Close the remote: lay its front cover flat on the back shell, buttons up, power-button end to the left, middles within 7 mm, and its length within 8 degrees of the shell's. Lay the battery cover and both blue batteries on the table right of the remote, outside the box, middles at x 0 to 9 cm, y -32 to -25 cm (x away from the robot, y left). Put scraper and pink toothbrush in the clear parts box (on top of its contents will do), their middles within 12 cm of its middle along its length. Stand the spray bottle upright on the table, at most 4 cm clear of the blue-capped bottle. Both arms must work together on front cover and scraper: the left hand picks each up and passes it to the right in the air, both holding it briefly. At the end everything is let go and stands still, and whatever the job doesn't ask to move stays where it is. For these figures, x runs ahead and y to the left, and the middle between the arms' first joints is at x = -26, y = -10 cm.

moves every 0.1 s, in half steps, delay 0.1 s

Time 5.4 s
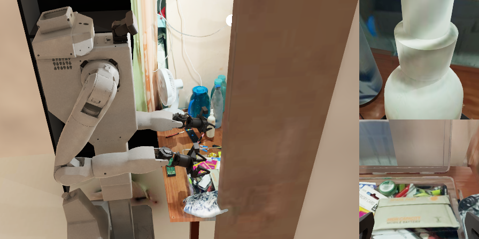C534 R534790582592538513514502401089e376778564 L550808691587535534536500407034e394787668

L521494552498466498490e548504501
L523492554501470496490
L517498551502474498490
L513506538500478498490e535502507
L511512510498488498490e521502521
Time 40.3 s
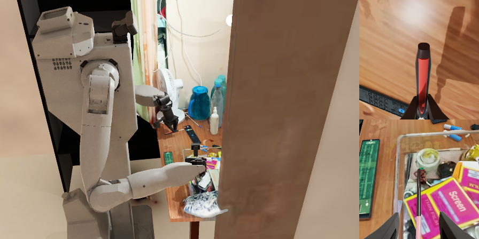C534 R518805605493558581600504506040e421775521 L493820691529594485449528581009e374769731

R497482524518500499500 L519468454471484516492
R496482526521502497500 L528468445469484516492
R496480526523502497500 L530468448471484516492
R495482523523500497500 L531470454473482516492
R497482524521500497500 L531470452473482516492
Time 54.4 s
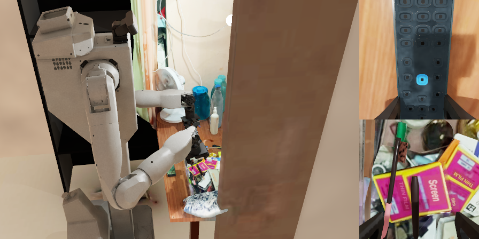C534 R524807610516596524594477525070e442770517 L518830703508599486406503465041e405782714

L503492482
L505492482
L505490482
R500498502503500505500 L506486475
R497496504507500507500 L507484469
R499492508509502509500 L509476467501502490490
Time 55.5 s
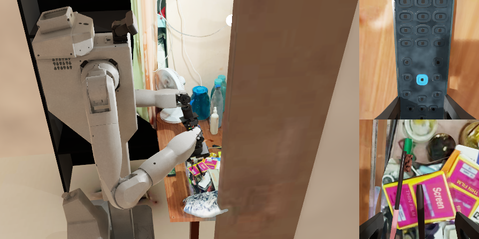C534 R523805612503594535597489521070e443772520 L519822695525596487407520468041e398781715

R491488517517504521500e514496500 L494466455490522468490
R492490513515502520500 L495468453488524468490
R499486508516504518500 L496468457488524468490
R500486512518504519500 L496470459488524468490
R493486519517502521500e512498502 L496468457491522466490
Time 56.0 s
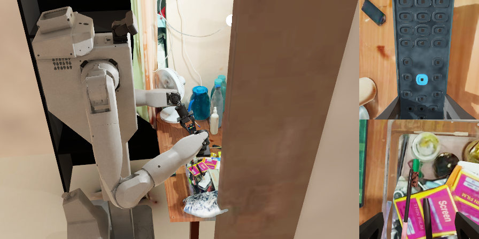C534 R521802614489587548599503517070e444772521 L519815687548584473412544482041e385780714

R491488519517502521500e515494496 L496468459493520467490
R494488511515502520500 L494468459493520465490
R501486504516504518500 L494468459493520465490
R501486510517504521500 L494468459497520465490
R493486517517504521500e510496497 L494466459497518463490
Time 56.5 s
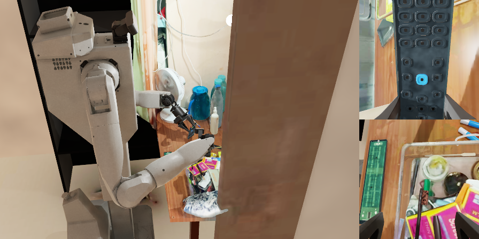C534 R520799618475575561597519516070e446772523 L519808679565564458428569492041e375777714

R491488521517504521500e513492492 L494464459499516462490e467494487
R492488511515502520500 L490468454499516464490e472494486
R504486503516504518500 L493468452499516464490
R501484510515504520500 L495466451499516462490
R493486517517504521500e508498499 L494468455503516462490
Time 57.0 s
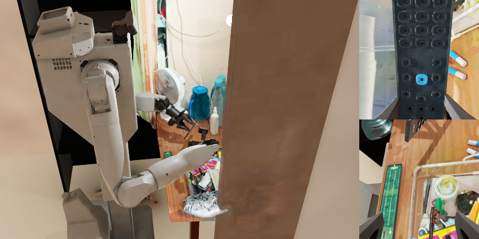C534 R518795621465560572593533517070e447773524 L518800672577539449455589500041e368775714

R491486521519502521500e509494493 L492470456505516462490
R492490511515502520500 L492468456507514463490
R504486503514504518500 L492468456507514463490
R499484510517504521500 L492468454509516465490
R493486517517504521500e502500500 L492468456511516465490
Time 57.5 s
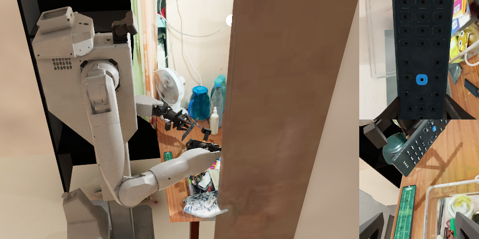C534 R517791624458542581586547521070e447773525 L516793664580516442487599510041e366774714

R489488519517504523500e503496496 L494466459511514463490e510504501
R492490511515502520500 L498462459513514464490e514506502
R501486504516504518500 L496464457513514464490
R499484510517504521500 L496462455513514464490
R491486517519502523500e500502502 L496464461517516464490
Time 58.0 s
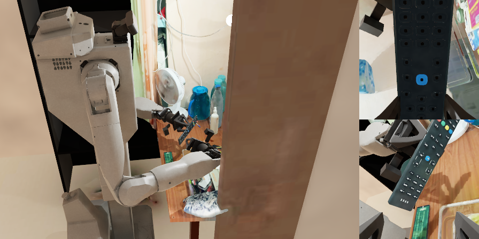C534 R516788627455522587577558526070e446774527 L514787655575500433519596521041e369774717

R489488519519502523500e500498498 L497464463519516464490
R495492509514502518500 L497462463521516467490
R504486503514504516500 L496462461521516467490
R499486508514504516500 L493464463519516468490
R494490513512502514500e501498496 L493464465516514472490
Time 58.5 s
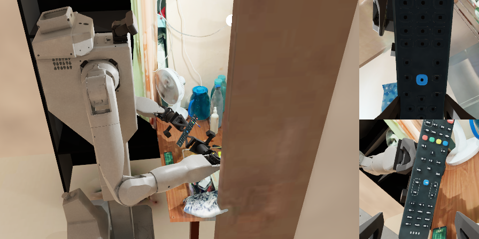C534 R515784630455501589567566533070e445775528 L513782648565494424548581534041e375773723

R490494513510502512500e506494489 L494468469513512478490
R497496506507502509500 L494472471511510479490
R502496502 L497478479506506487490
R490502511 L498484486501504494490
R486502516e503496492 L496486487
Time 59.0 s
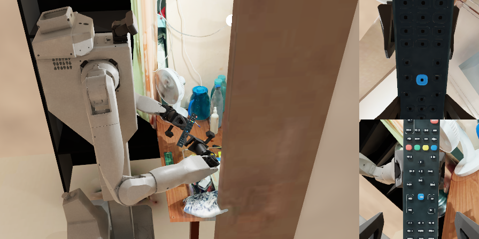C534 R513783634457491590562569537070e444776529 L512778644559493419561569539041e379773727

R486502510e508492485 L496488485
R489500506 L496488485
R500498502 L496488487
R497498508 L497490490
R492498511 L499494494
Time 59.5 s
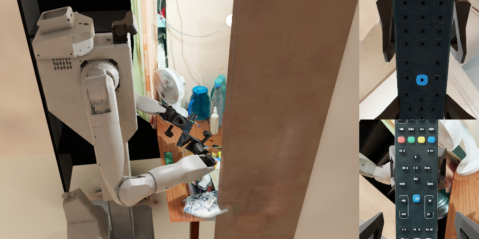C534 R509785637457491590561570537070e444776528 L512777643558492419562569537041e379773727

R490498511e503498496 L499496496e505496509
R493498507e505496495 Le505496509
R496498501
R503498496 L501500504
R505496497 L502502502
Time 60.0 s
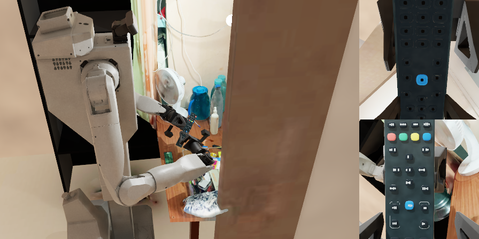C534 R507785639456491589561570537070e444776528 L511777642557492418563569537041e380773728

hold
hold
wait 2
R496494501
R492488503
R492492503
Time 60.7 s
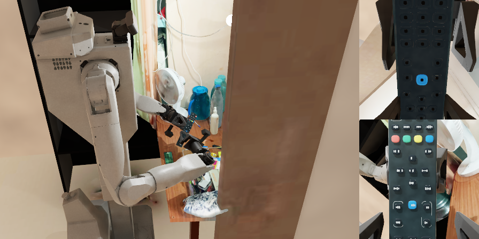C534 R508784639457491590562569537070e444775528 L512777642557492418563569537041e380772728

R492500503
R493506503500500502460
R496504501500498502460
R498502502500498502460
R500502500500500500460
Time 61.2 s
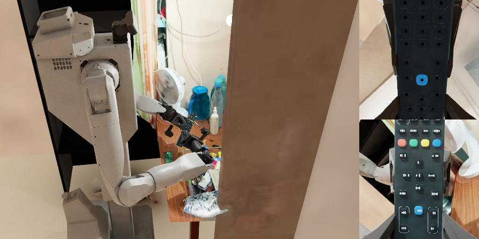C534 R507783640457490590562569537042e443775528 L512777642557492418563569537041e380772728

R498502500500500500460
R498502500500500502460
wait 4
L500500500500500500527
L500500500500500500527
L500500500500500500524
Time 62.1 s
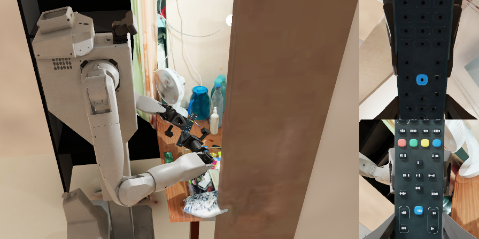C534 R507783640457491590562569537042e444775527 L512777642557492418562569537052e380772728

L500500500500500500506
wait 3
R505502493495498493490 L491502509
R510502483490498488490 L483504518498498502500
R510510475484498482490 L478500527493496503500
R508516471481498479490 L472496526491496505500
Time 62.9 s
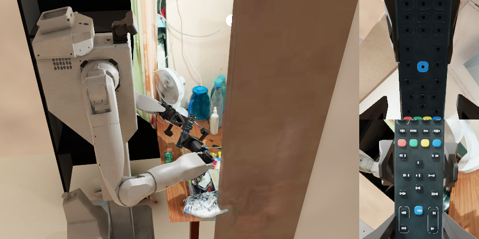C534 R507784638455496589564569535042e444774526 L511776645558491419562569537067e378771729

R494528475477496475490 L475480523491494505500
R482536481474496472490 L481468521490494503500
R474538486474494472490 L490450515487492504500
R473536488474494472490 L497438510485490506500
R475536488474496470490 L502426502483488506500
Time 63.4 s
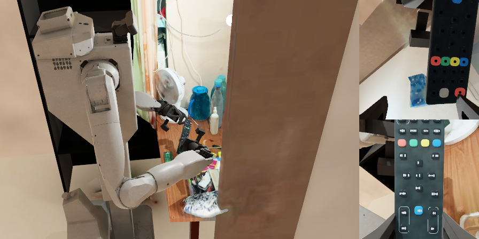C534 R504792634455525586578558524042e446769517 L507769651564486424557575534067e371768730

R475538488472496470490 L504420499479488503500
R483520493482496483490 L503450496488492502500
R485518494484496484490 L502454500487492504500
R483530491477496475490 L505444505483488506500
R487520492482496481490 L502452502486492502500
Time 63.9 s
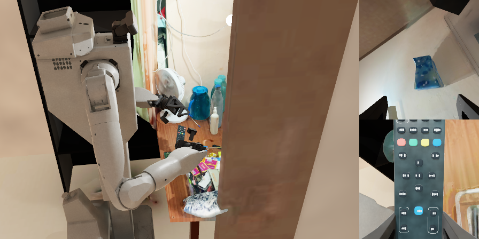C534 R499800632460550577588545516042e446765512 L509754652571480433551581530067e368769725

R485518492484496484490 L500450498486492502500
R487528492477498475490 L506444503483488508500
R489518492484496482490 L502452500485492504500
R483516493484496484490 L502444500484490502500
R485528492477496475490 L509442505483486506500
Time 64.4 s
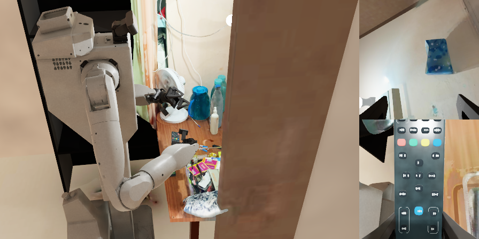C534 R494807630468568566594532513042e446763508 L510740652577474441546586522067e366772717

R489516494484496482490 L504450503486492502500
R484516496484496484490 L500450500486494500500
R489526490477498475490e512488490 L505456505487490504500e501516454
R489518494484496482490 L503462505490492503500e500514458
R487516494486496484490 L502462502490494501500
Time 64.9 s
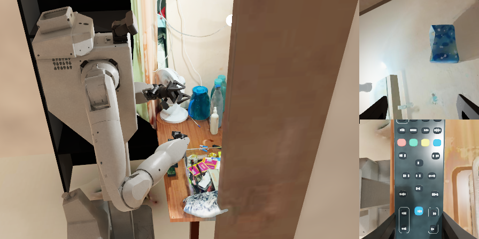C534 R490814629480583552598517512042e447761506 L511729653582472451541590517067e365775710

R497522492483498477490 L506472503492494503500
R493516495486498484490 L504476503494496501500
R490514499491498491490 L500482500
R498516498492498489490 L500494500
R500512498492498489490
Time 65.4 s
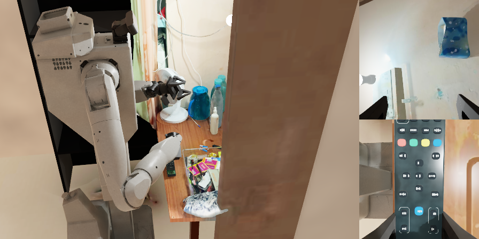C534 R487819627490590541599506512042e448761506 L511724654584470454540591514067e366777705

R498510500493498491490
R502504502
R504506501e489510506
R504510501499500496490e485510508
R497514504
